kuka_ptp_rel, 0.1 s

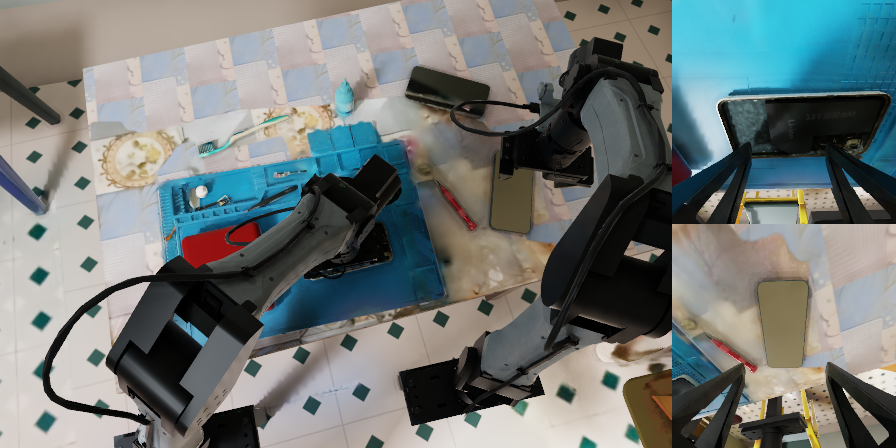R joints -30 104 78 -65 0 -8, 286 -383 83, -1 1 -100, -37 -93 0, 86. L joints -50 115 78 -53 1 -51, 230 -63 23, -2 -2 -100, 1 -100 2, 78. Camera 48 -16 798, 30 -6 -95, -21 -98 0

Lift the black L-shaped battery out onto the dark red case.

R: GRIP(86.3)
L: PTP_REL {A1 0.04, A2 -0.01, A3 0.07, A4 -0.08, A5 0.07, A6 -0.03}
L: GRIP(76.5)
